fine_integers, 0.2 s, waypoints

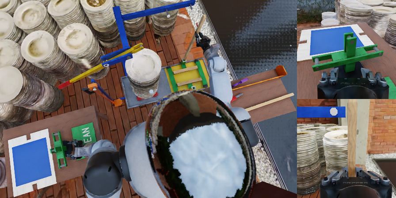R 620 -448 509, 96 -2 -27, -2 -100 0, 18. L 117 503 525, 21 79 -58, 97 -26 0, 58. Camera 50 58 1474, 22 -6 -97, -28 -96 0
62029,-44847,50855,24942,-201,18894,1797,11697,50318,52524,-18876,-14531,-9816,5766

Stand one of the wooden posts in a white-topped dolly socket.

61770,-44826,50630,24919,-229,18911,0,11697,50318,52524,-18883,-14548,-9808,5812
